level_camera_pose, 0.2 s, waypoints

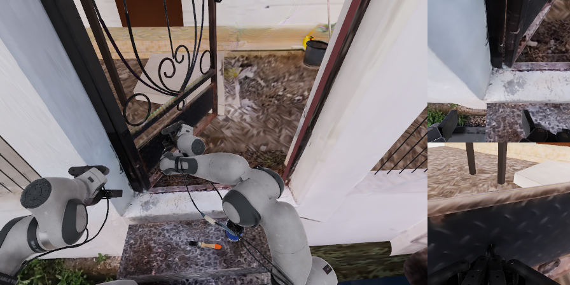R -256 785 814, -55 48 68, 76 -3 64, 0. L -424 718 408, -3 87 49, 100 0 6, 89. Camera 1122, 0 71 70, 100 0 0
R436696454445548568576497564000 L394679352497587549600500506089

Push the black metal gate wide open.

R430697458444547568578502563000
